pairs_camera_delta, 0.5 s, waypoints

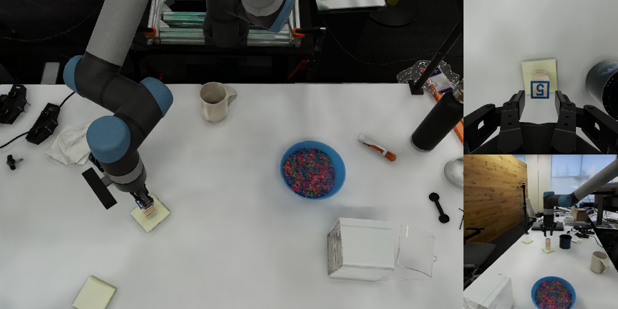R -222 99 985, 0 46 89, -63 -69 36, 40. Camera 1060, 0 -45 -89

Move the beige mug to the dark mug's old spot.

position x=+111 y=-158 z=+42 rotation rx=+0.0 ry=-0.2 rz=-0.5 grip=-1
